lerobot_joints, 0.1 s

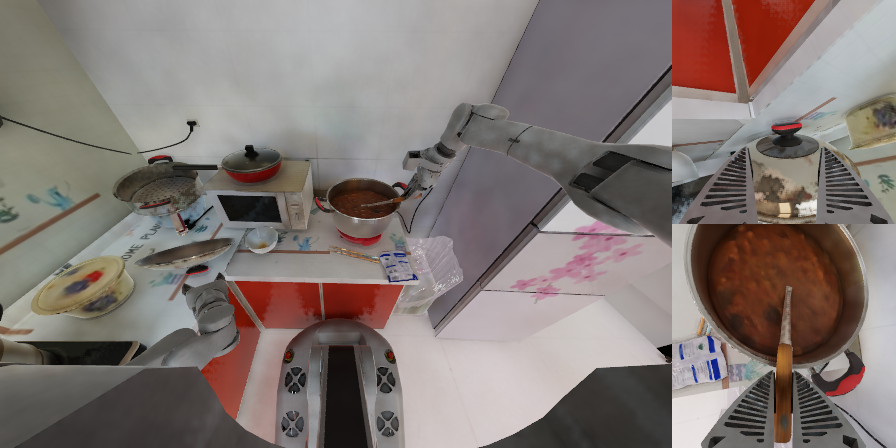R joints 2 -49 -69 -78 -3 -30 71, 557 -274 250, 33 16 -93, 94 -13 31, 21. L joints 98 58 23 -120 124 3 -77, 262 490 85, 63 64 -44, -59 76 27, 91. Base. Camera -102 24 684, 75 -1 -67, 0 -100 1
{"right_j1.pos": 2.1, "right_j2.pos": -49.5, "right_j3.pos": -68.5, "right_j4.pos": -77.6, "right_j5.pos": -2.9, "right_j6.pos": -30.1, "right_j7.pos": 70.6, "right_grip.pos": 18, "left_j1.pos": 98.3, "left_j2.pos": 57.9, "left_j3.pos": 23.4, "left_j4.pos": -119.6, "left_j5.pos": 123.7, "left_j6.pos": 3.4, "left_j7.pos": -77.0, "left_grip.pos": 76, "forward.pos": 0.0, "left.pos": 0.0, "turn_left.pos": 0.0}

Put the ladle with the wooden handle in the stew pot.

{"right_j1.pos": 3.7, "right_j2.pos": -50.0, "right_j3.pos": -70.5, "right_j4.pos": -77.8, "right_j5.pos": -1.5, "right_j6.pos": -30.0, "right_j7.pos": 69.8, "right_grip.pos": 0, "left_j1.pos": 98.3, "left_j2.pos": 57.9, "left_j3.pos": 23.4, "left_j4.pos": -119.6, "left_j5.pos": 123.7, "left_j6.pos": 3.4, "left_j7.pos": -77.0, "left_grip.pos": 76, "forward.pos": -0.1, "left.pos": 0.1, "turn_left.pos": 0.0}
